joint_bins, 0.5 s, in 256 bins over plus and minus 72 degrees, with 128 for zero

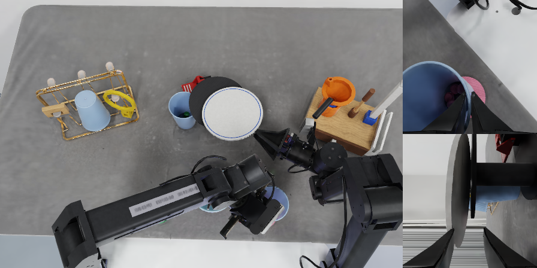R joints 7 110 25 88 -57 91, 337 -118 121, 45 89 0, 1 0 -100, 28. L joints -63 104 85 -46 23 64, 127 -114 135, -20 -51 -84, -75 62 -20, 4. Camera -2 2 976, 37 3 -93, 2 -100 -2

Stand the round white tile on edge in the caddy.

128 128 128 128 128 128 78 128 129 127 129 129 129 0
